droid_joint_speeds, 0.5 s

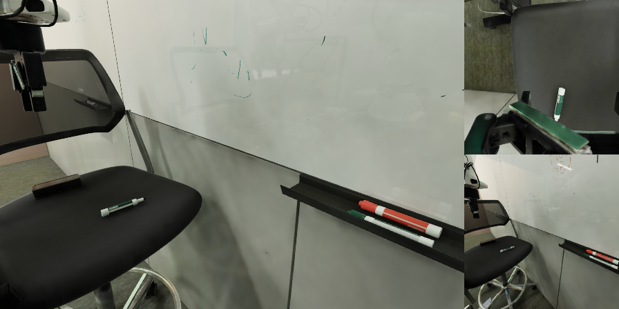R joints 8 1 28 -131 -4 122 47, 387 267 178, -11 -13 -99, 16 98 -14, 89. Camera 172 -368 301, 76 53 -37, 57 -82 0

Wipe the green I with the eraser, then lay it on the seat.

[0.16, 0.38, 0.00, 0.28, -0.20, 0.12, 0.29, 0.00]
